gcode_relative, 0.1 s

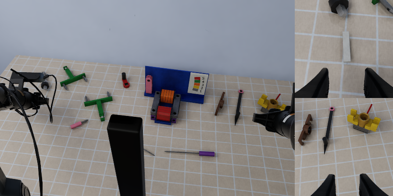R 287 -312 210, 71 -7 -70, -9 -100 1, 25. L 376 423 59, 64 7 -77, 10 -99 0, 33. Camera -191 -49 766, 67 10 -74, 15 -99 0

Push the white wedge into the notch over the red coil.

T1 G91 G1 X0.0 Y0.0 Z0.0 A0.0 B0.0 C0.0 S24.9
T2 G91 G1 X3.7 Y-0.1 Z-3.2 A0.0 B0.0 C0.0 S33.6
